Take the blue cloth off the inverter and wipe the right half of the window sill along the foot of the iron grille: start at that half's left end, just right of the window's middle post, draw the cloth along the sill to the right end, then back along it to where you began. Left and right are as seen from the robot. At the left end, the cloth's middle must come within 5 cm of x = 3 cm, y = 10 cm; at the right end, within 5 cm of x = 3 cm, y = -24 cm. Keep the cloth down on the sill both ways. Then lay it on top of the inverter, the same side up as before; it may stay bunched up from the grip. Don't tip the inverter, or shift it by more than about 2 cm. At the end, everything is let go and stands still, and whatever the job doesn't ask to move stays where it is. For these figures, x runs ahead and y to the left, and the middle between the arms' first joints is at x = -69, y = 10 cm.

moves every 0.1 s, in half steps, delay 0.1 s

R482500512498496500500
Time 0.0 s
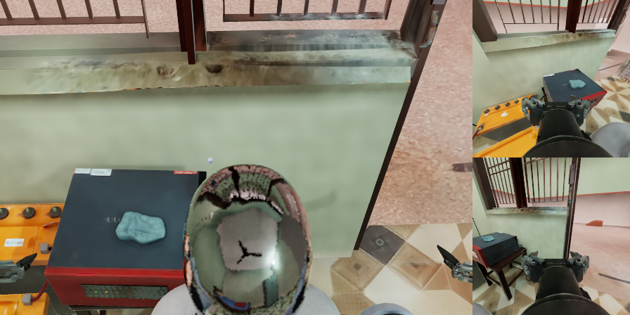C551 R613739396461529587591499541104e587755270 L391737388529557577593502463104e399710246

R464500525498492498500
R440500538495488497500e541472490
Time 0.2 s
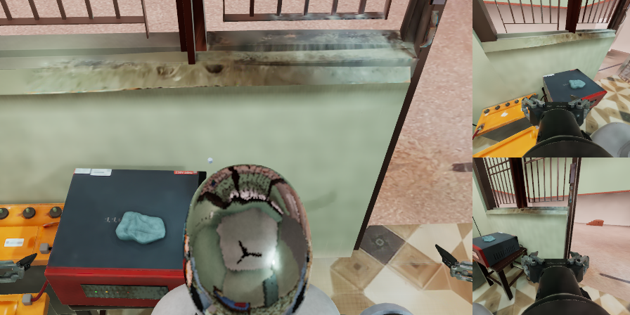C551 R611739397459530586590500543104e588754270 L391737388529557577593502463104e399710246

R427500545493486497500e552462486
R407506546491480496500
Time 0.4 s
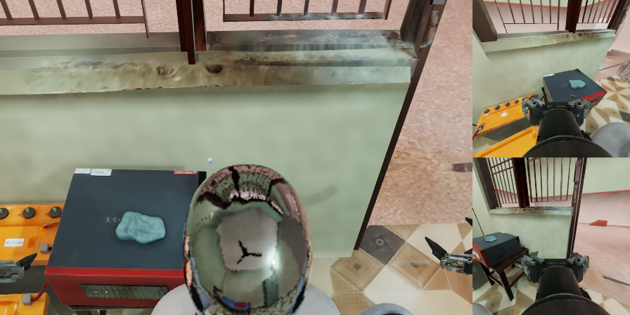C551 R605739402456531584589500546104e592752270 L391737388529557577593502463104e399710246

R396504551493478495500
R388502552493478493500e566476534
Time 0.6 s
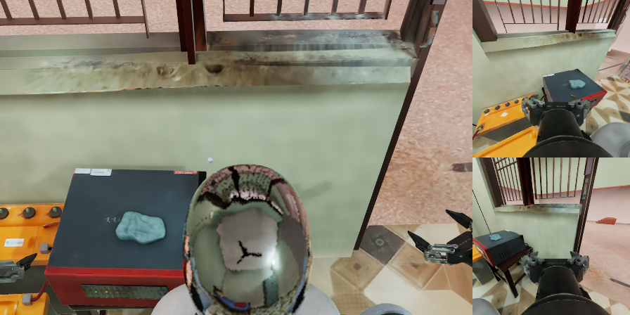C551 R596740407451534580586500552104e597750271 L391737388529557577593502463104e399710246

R387502548493478493500e575468539
R382508541491476494500
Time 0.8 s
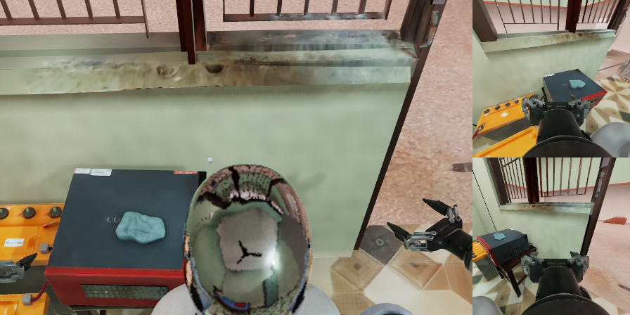C551 R585740412447537576582500558104e604748275 L391737388529557577593502463104e399710246

R381508539493476493500
R379504535493476493500e572466568
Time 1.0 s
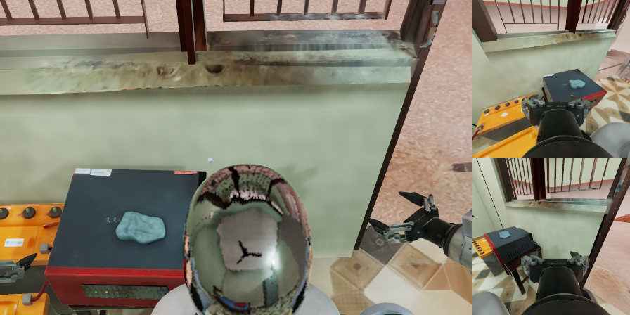C551 R574741417442541570577500564104e611745281 L391737388529557577593502463104e399710246

R379506529493478493500e577454573
R380512521492476491500
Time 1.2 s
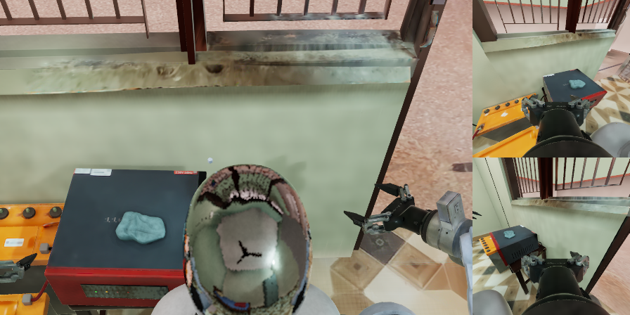C551 R562741421438544565572500569104e618742288 L391737388529557577593502463104e399710246

R377512517495476493500
R378512513495478493500
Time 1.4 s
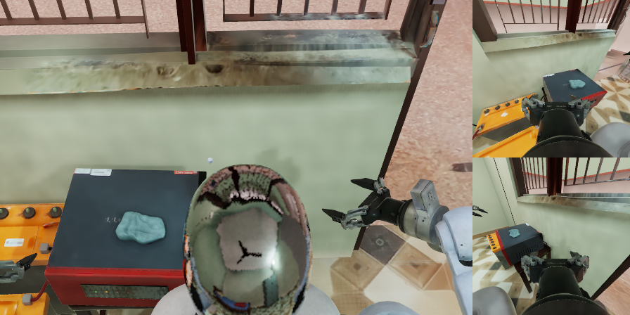C551 R550742423434547558566500575104e625737297 L391737388529557577593502463104e399710246

R377514507495478493500e560424613
R380516503494478491500e546426622
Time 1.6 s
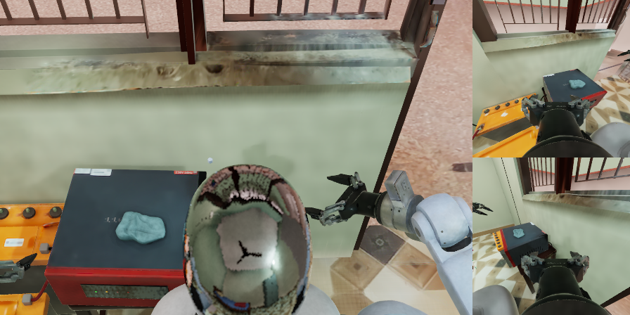C551 R538743424431549552561501580104e631731307 L391737388529557577593502463104e399710246

R382518500494478491500
R384516498496480491500
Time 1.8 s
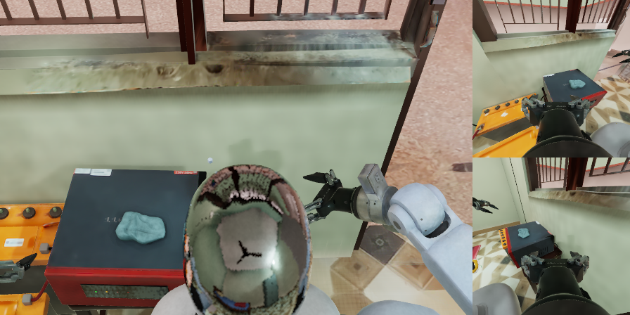C551 R525745424428553546554501584104e635724320 L391737388529557577593502463104e399710246

R383514496496480491500e495448635
R386516487498480490500e485444635
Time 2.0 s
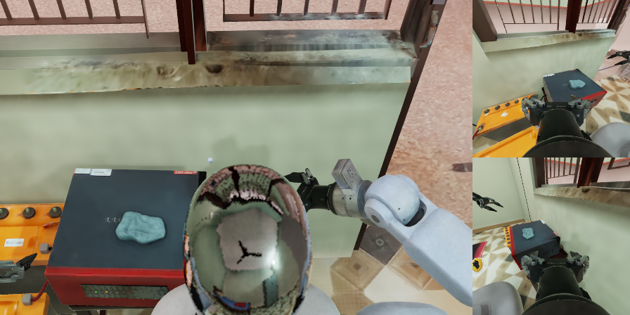C551 R513747424427555540549501587104e635721333 L391737388529557577593502463104e399710246

R384516488498480490500
R382516480498480490500
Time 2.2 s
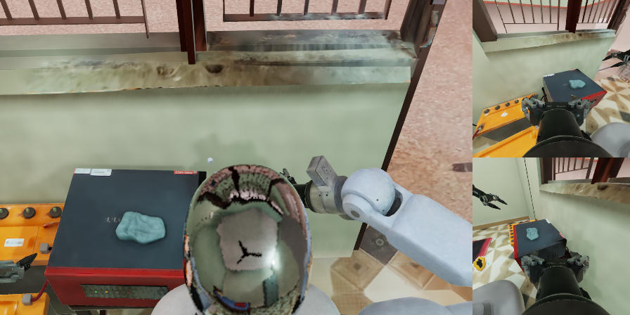C551 R502749423426558534543501590104e633716346 L391737388529557577593502463104e399710246

R386516481498482492500
R390520476498482492500
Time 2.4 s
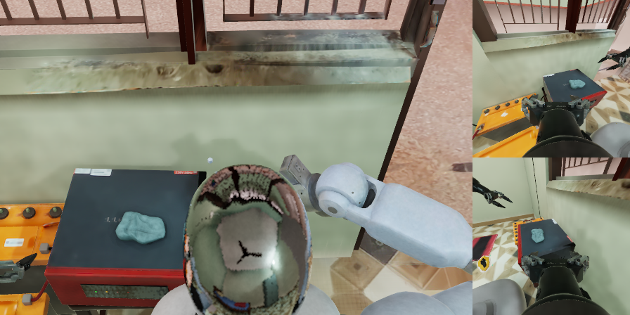C551 R489750420426560529537500593104e627713359 L391737388529557577593502463104e399710246

R391522474498482490500e427462610
R404518478498484492500e428464593
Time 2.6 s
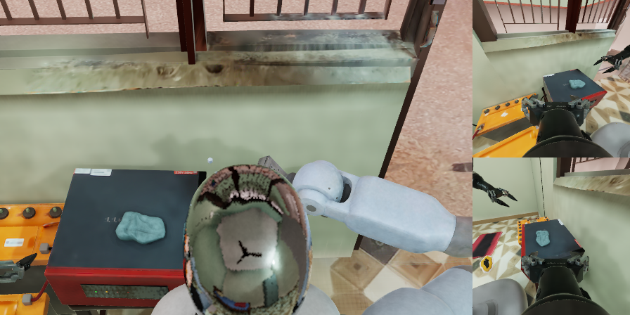C551 R478752417426562523531501595104e621711370 L391737388529557577593502463104e399710246

R417514483501486494500
R437514488499490494500
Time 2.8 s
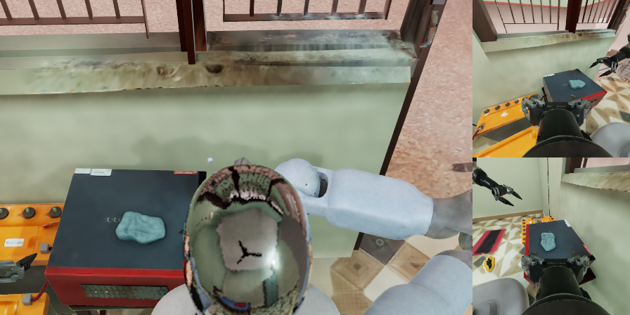C551 R468753415426564519525500597104e613708379 L391737388529557577593502463104e399710246

R447512488499492496500e450476546
R473508499e474476525
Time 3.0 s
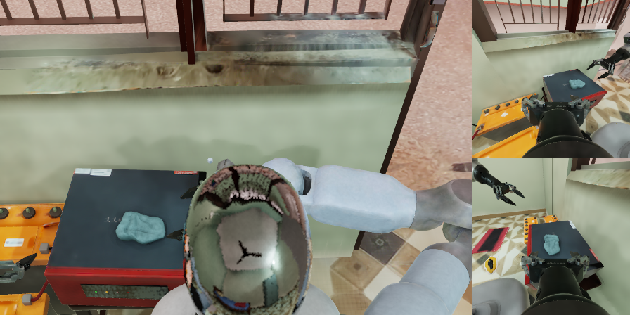C551 R462755413426565516521500598104e608707384 L391737388529557577593502463104e399710246

R494504501
R503502504
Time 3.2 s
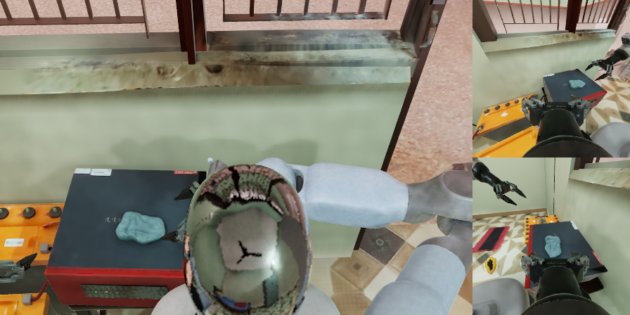C551 R460755413426566515520500598104e606705386 L391737388529557577593502463104e399710246

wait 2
R484508503
R469514506
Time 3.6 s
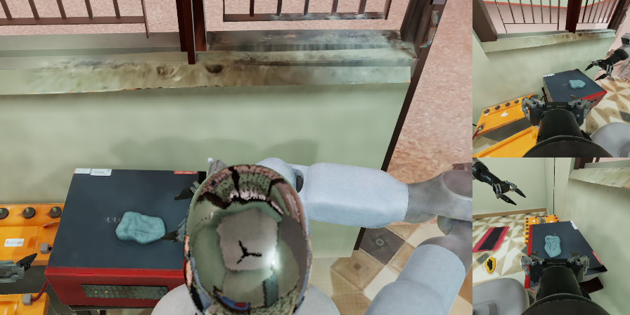C551 R459755413427566516521500598104e605705387 L391737388529557577593502463104e399710246

R447524502498500500485e450490534
R442530505498502498485e442486538
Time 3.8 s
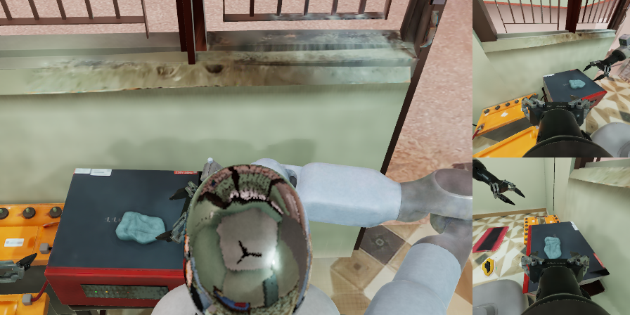C551 R455757413426566516521500598102e601705389 L391737388529557577593502463104e399710246

R445538509502500498488
R451544509
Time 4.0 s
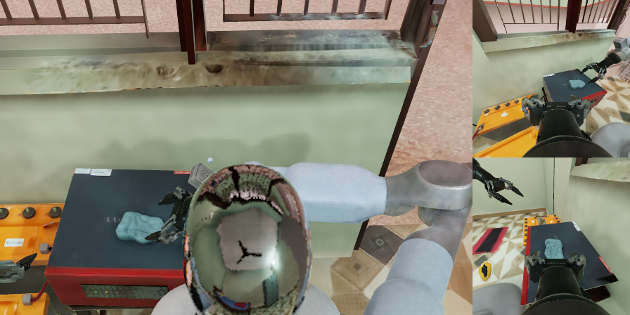C551 R449760414427566516521500598091e596704392 L391737388529557577593502463104e399710246

R463552507e457496520
R471550506e461484520
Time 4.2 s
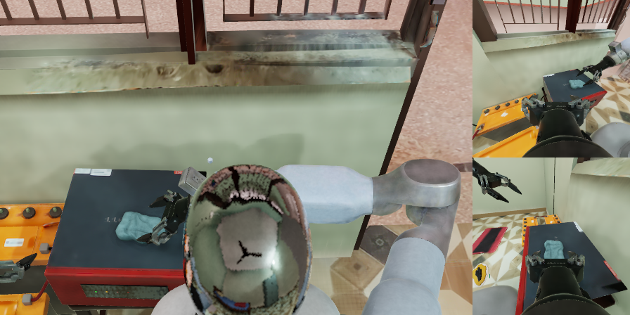C551 R444764415426566516521500598089e591705394 L391737388529557577593502463104e399710246

R481538508
R487532507
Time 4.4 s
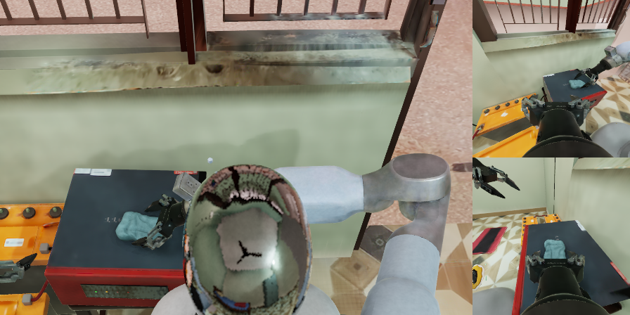C551 R442769415427566516521500598089e587704396 L391737388529557577593502463104e399710246

R493518503
R498510498e493486505
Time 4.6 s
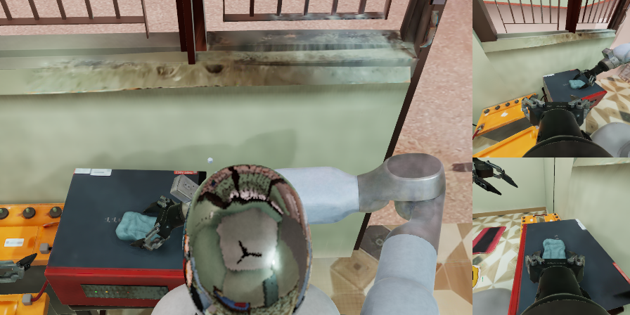C551 R441771416427566516521500598089e586704397 L391737388529557577593502463104e399710246

Re495482505
hold
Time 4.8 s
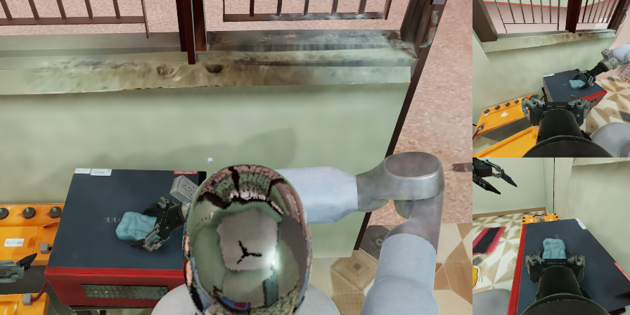C551 R441772416427566516521500598089e585703397 L391737388529557577593502463104e399710246

hold
hold
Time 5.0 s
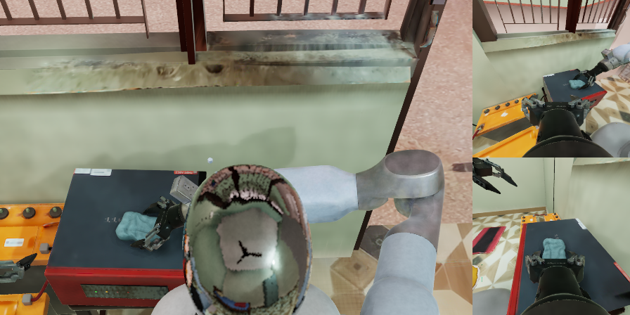C551 R441772416427566516521500598089e585702397 L391737388529557577593502463104e399710246

hold
R500496498
R500488498
R500490500500500500494
R498490500500500500494e497478505
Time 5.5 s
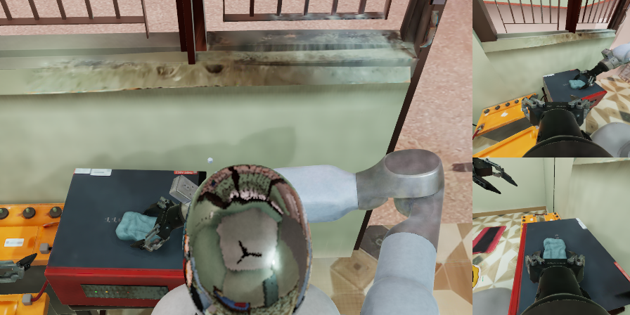C551 R441771415427567516521500598088e585702397 L391737388529557577593502463104e399710246

R498494502500500500488e497480505
R498494502502500502488
